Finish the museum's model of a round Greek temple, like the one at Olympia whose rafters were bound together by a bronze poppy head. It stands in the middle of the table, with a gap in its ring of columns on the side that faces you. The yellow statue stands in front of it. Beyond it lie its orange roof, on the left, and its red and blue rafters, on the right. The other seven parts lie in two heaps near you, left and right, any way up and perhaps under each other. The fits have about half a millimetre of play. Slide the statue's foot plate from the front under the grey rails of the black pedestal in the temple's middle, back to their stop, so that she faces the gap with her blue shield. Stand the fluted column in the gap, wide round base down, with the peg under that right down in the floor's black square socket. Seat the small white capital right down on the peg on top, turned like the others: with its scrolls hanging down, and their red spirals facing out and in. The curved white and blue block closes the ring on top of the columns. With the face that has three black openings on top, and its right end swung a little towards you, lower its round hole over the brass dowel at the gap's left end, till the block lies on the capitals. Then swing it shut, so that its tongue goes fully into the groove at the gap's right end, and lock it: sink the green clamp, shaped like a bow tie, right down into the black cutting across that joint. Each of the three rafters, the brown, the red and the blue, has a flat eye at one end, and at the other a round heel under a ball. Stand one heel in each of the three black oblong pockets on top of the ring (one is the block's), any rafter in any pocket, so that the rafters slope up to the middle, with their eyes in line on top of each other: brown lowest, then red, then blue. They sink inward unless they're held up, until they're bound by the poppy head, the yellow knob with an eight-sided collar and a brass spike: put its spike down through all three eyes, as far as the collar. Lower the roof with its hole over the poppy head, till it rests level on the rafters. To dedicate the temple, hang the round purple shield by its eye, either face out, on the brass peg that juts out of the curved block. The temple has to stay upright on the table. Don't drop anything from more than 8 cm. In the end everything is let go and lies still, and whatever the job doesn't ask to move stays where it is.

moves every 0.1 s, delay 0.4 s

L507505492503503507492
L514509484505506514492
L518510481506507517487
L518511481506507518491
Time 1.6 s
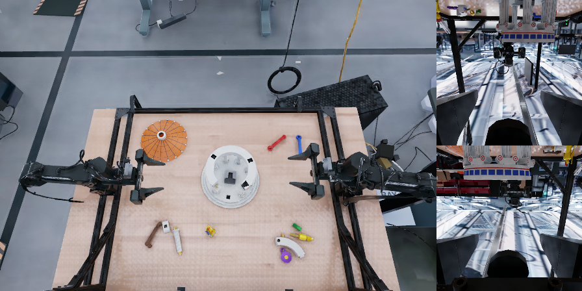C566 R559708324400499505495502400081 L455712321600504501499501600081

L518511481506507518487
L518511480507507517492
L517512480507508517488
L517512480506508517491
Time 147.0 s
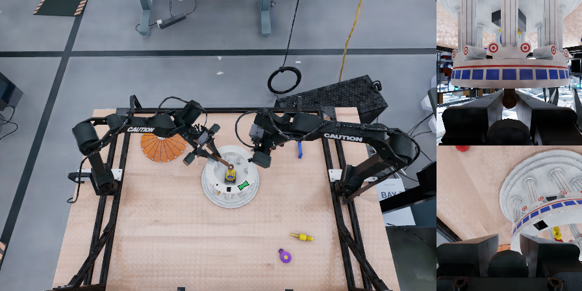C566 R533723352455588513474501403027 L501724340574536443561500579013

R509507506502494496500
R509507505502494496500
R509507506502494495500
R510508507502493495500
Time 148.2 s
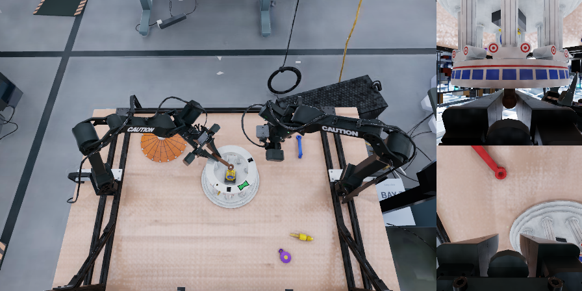C566 R544731360468594510502511401027 L501724340574536443561500579013

R510508507500493497500
R511508508500492496500
R511508507500492496500
R509507506500493496500
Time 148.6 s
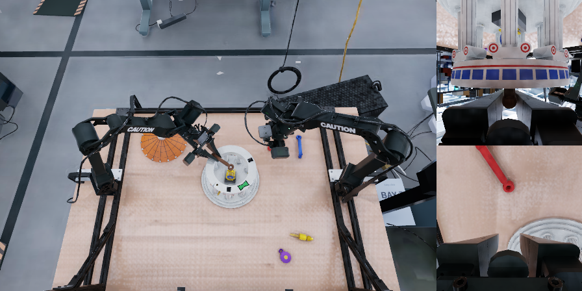C566 R548734362472596508512512402027 L501724340574536443561500579013

R509507507500493497500
R510508507500492497500
R510508507500492497500
R510508507499492497500
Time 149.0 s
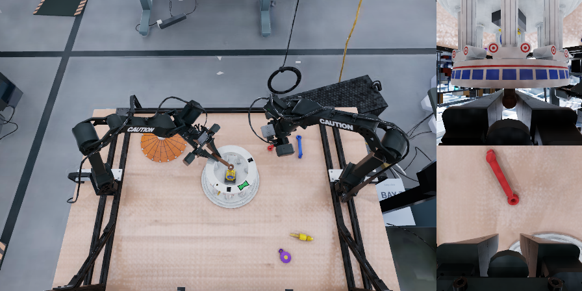C566 R552737365476597505524511404027 L501724340574536443561500579013

R510508507499493497500
R510508507499492498500
R509507506499492498500
R510507506499493498500
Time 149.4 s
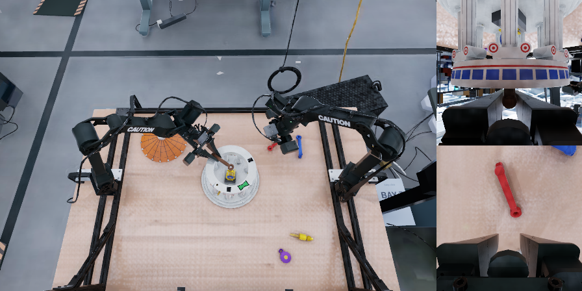C566 R556740368480598502534509406027 L501724340574536443561500579013

R508506506499494498500
R507505505499494499500
R506505504499495499500
R505504503500496499500
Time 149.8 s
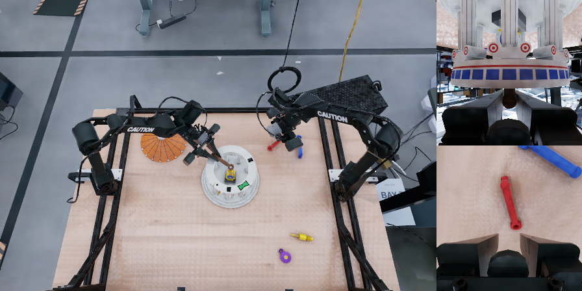C566 R560743370482598499545507411027 L501724340574536443561500579013

R505504503499497499500
R505504503499496499500
R505504504499496499500
R504503503500497500500
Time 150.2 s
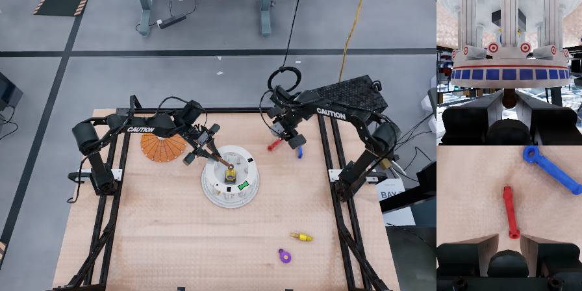C566 R563744372484599497550505414027 L501724340574536443561500579013

R503503503500497500500
R503502503499497499500
R503502502
R504502502499498500500
